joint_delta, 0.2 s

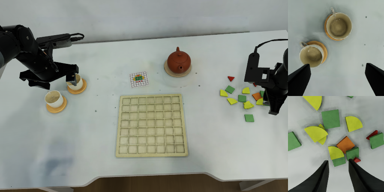R joints 2 108 -62 -9 37 -72, 361 -371 39, 13 -12 -98, 92 -37 16, 31. L joints 8 108 -83 -2 58 -8, 411 288 119, 17 -2 -98, 6 -100 3, 83. Camera 20 -2 630, 54 4 -84, -3 -100 -7

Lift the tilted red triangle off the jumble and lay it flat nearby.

R519529439492595784500 L500500499500501500501
